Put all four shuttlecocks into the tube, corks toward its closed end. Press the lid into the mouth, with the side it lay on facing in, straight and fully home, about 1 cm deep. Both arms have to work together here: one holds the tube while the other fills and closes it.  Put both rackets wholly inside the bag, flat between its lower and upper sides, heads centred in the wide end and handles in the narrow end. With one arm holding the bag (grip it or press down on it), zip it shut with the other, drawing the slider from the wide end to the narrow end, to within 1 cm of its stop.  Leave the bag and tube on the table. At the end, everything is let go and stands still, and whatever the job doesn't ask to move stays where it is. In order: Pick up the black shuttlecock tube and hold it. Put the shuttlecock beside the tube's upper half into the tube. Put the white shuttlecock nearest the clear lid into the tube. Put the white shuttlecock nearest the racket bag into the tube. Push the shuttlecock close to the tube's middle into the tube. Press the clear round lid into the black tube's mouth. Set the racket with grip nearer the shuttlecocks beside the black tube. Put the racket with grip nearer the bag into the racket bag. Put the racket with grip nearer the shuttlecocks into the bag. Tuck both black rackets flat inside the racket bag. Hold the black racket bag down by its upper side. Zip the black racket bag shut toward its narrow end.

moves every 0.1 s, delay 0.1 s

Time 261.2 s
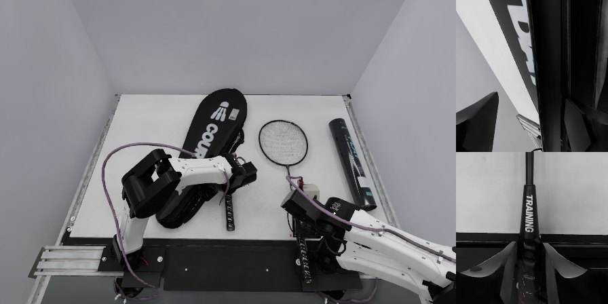C555 R556701313499593538600500502026 L465696356446564554544577454070

hold
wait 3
R499500503 L502500503
R499500507 L504500508500502500500
R497500517 L509500519500504500500
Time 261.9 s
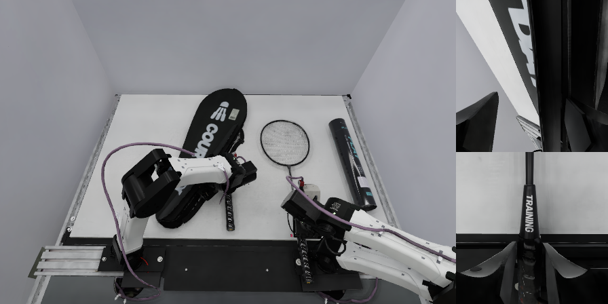C555 R556702313500593538600499502026 L465695356446564555545577454070

R494500527 L512502527499507500500
R491500534500497501490 L515503534499509500500
R488498538500495502490 L516505537499510500500
R485495540501494503490 L517505538501509497500
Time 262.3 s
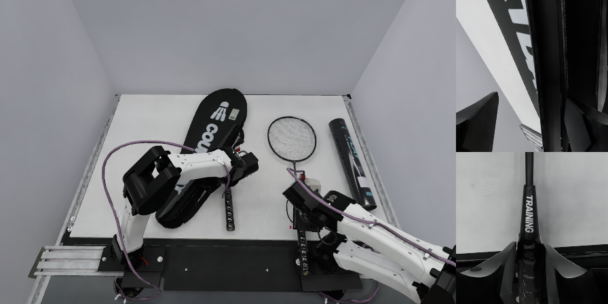C555 R558703320505593536600496495026 L469695365451565558543576451070

R483495543501494504490 L517505538504507493500
R482494545502494505490 L515505537509504487500
R482494546503494506490 L515505536512502483500
R482494546504494506490 L516505535515500479500
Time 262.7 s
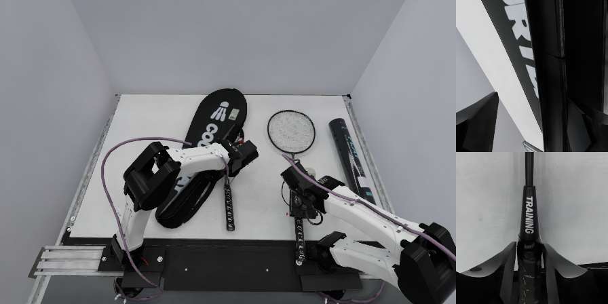C555 R557704331508594533600494494026 L472696376458565564547575454070

R482493547504495506490 L515504532515499478500
R482494546504495506490 L515499527514500479500
R483495544505495506490 L515495522512500481500
R484499537505495506490 L514494514508501485500
